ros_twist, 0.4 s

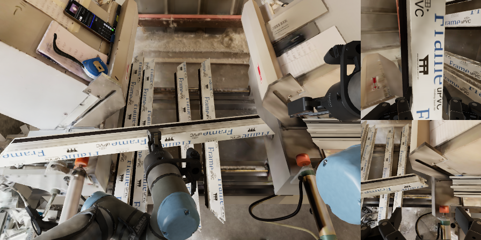R 377 -301 517, 47 2 -88, 3 -100 -1, 87. L 408 76 349, 85 23 -48, -49 0 -87, 48. Camera 11 8 975, 60 -2 -80, -1 -100 2

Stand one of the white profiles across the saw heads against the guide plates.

right_twist: {linear: {x: 0.000, y: 0.000, z: 0.000}, angular: {x: 0.00, y: 0.00, z: 0.00}}
right_gripper: {position: 0.088}
left_twist: {linear: {x: 0.024, y: -0.049, z: 0.000}, angular: {x: -0.04, y: -0.27, z: -0.24}}
left_gripper: {position: 0.009}
